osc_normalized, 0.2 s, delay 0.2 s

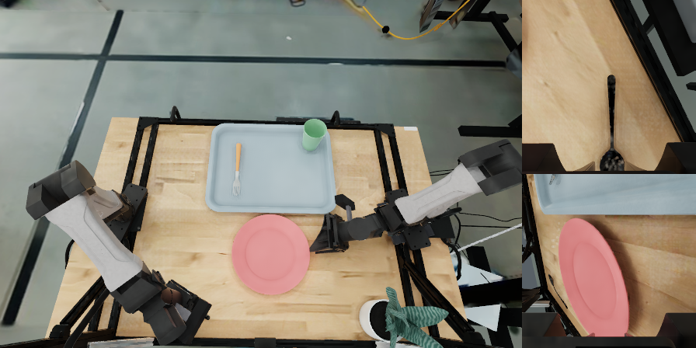R -112 -150 67, -1 77 -64, 0 -64 -77, 33. L -253 251 76, -11 -23 -97, -89 47 -1, 32. Camera -265 35 927, 43 -2 -90, 1 -100 2

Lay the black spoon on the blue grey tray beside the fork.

[0.006, 0.013, -0.061, -0.011, -0.012, -0.002, 0.12, 0.009, 0.002, -0.100, 0.014, -0.020, 0.009, 0.14]
